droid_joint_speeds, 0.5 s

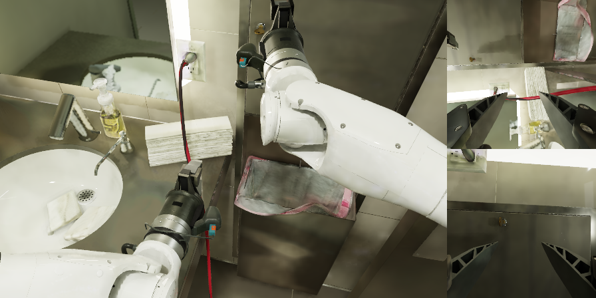R joints 13 -77 -7 -74 8 52 4, 729 57 405, 99 14 0, -1 5 100, 69. L joints -26 -31 60 -130 -33 46 46, 538 189 148, 98 -10 -19, -19 2 -98, 61. Camera 78 64 712, 69 10 -72, 15 -99 0

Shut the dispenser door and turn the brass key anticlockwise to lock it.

done
